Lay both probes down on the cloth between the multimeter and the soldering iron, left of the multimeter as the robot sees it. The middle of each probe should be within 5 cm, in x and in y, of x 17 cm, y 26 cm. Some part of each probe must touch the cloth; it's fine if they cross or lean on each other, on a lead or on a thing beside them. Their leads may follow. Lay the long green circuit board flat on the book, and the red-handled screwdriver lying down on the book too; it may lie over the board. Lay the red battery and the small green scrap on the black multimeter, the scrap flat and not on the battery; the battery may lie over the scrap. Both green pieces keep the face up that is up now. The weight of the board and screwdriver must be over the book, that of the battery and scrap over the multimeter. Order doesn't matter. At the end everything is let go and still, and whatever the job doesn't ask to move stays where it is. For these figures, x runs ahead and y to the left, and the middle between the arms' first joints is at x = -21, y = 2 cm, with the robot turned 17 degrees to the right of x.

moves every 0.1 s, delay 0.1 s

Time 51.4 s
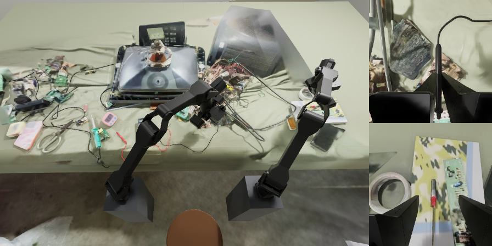C557 R678698406556583508512501401051 L530699381521597515434525430005

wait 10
L496501502
L483503508499501502496
L466505515497502504496
L448507520496503506496
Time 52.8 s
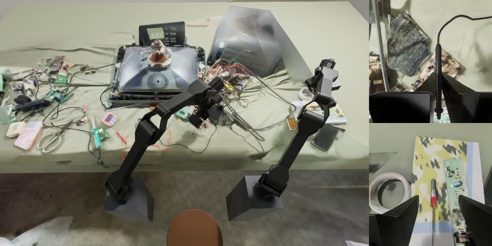C557 R678698406556583508512501401051 L524700385518597513432522430005

L433509521494503507496
L421510518492503507496
L413511512490504506496
L407511504489504505496
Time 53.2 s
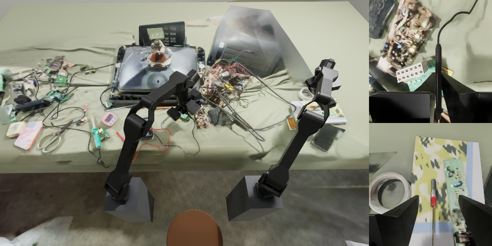C557 R678698406556583508512501401051 L498703391511599504429511431005

L406510494488504503496
L409508485487504500496
L415507476487503497496
L424505469488503495496
